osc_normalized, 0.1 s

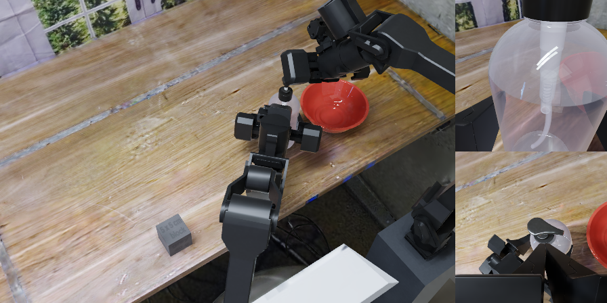R 349 -166 250, 60 15 -78, -17 -94 -31, 0. L 389 -155 91, 67 -70 -25, -72 -69 0, 60. Camera -187 364 1021, 49 -31 -81, -55 -84 -1

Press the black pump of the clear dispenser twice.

[0.032, 0.010, -0.015, 0.000, 0.000, 0.000, 1.00, 0.000, 0.000, 0.000, 0.000, 0.000, 0.000, 0.54]
